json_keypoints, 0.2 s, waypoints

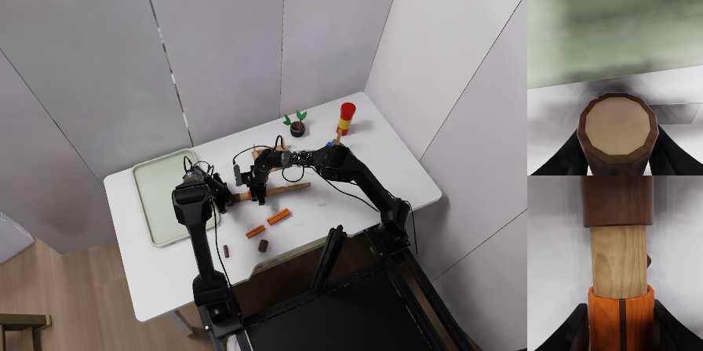R 342 52 19, 4 23 -97, 98 -17 0, 34. L 357 141 19, -8 -45 -89, 99 -17 0, 34. Camera -333 279 1292, 49 -20 -85, -38 -92 -1
{"right": {"points": [336.7, 25.2, 136.0, 315.0, 57.0, 19.2, 368.0, 47.6, 19.2]}, "left": {"points": [366.0, 194.7, 125.5, 383.2, 136.5, 18.5, 330.0, 145.7, 18.6]}}

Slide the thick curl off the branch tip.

{"right": {"points": [337.6, 19.2, 136.0, 320.0, 50.3, 19.2, 364.6, 42.4, 19.2]}, "left": {"points": [366.7, 192.7, 125.3, 376.2, 135.0, 18.4, 334.3, 142.9, 18.9]}}
